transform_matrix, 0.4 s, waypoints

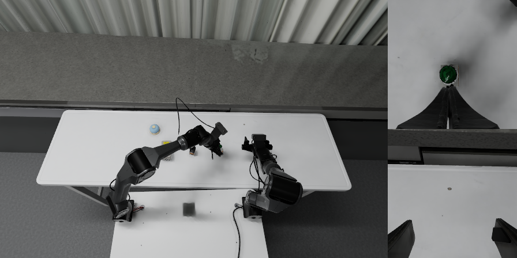R 307 -336 101, 88 -3 -47, -3 -100 0, 69. L 264 -142 124, 24 -40 -88, -86 -52 0, 0. Camera -170 -17 1029, 51 -2 -86, -3 -100 0
right matrix: 0.472 -0.030 0.881 0.307 -0.014 -1.000 -0.027 -0.336 0.882 0.001 -0.472 0.101; gripper: 0.069
left matrix: 0.457 -0.855 0.244 0.264 -0.756 -0.518 -0.400 -0.142 0.468 -0.002 -0.884 0.124; gripper: 0.000

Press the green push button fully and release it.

right matrix: 0.471 -0.030 0.881 0.307 -0.012 -1.000 -0.027 -0.336 0.882 0.002 -0.472 0.101; gripper: 0.070
left matrix: 0.458 -0.856 0.241 0.276 -0.756 -0.517 -0.400 -0.160 0.467 0.001 -0.884 0.108
